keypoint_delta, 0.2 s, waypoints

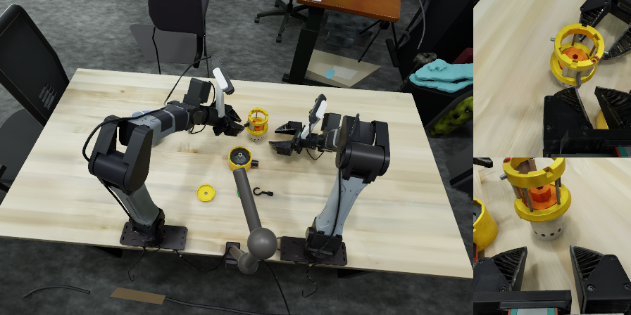R 162 798 556, -86 34 39, 45 11 89, 58. L 30 716 554, 76 59 29, 35 0 -94, 26. Camera 846, 2 87 50, 100 -2 0

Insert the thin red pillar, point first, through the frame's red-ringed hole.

R519473511534544531501526468 L499497504504498498500496507
